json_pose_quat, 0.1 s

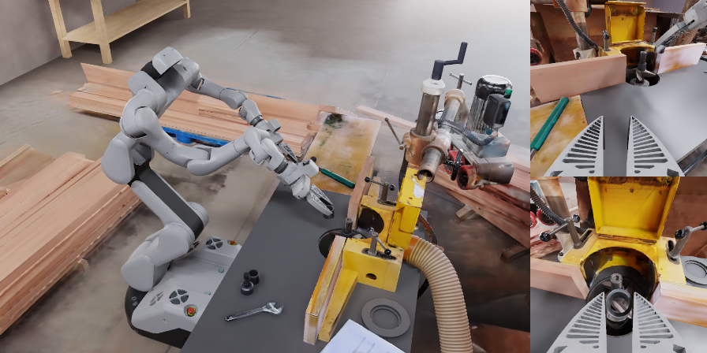R 696 -72 193, 71 15 -68, 21 -98 0, 44. L 449 256 141, 78 -38 -50, -43 -90 0, 41. Camera 955 -1459 1288, -29 77 -56, 94 35 0
{"right": {"position": [0.696, -0.072, 0.193], "rotation": [0.041, -0.912, -0.096, -0.396], "gripper": 0.044}, "left": {"position": [0.449, 0.256, 0.141], "rotation": [0.111, 0.844, -0.193, 0.488], "gripper": 0.041}}

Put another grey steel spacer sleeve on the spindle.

{"right": {"position": [0.698, -0.067, 0.198], "rotation": [0.044, -0.912, -0.096, -0.397], "gripper": 0.000}, "left": {"gripper": 0.042}}
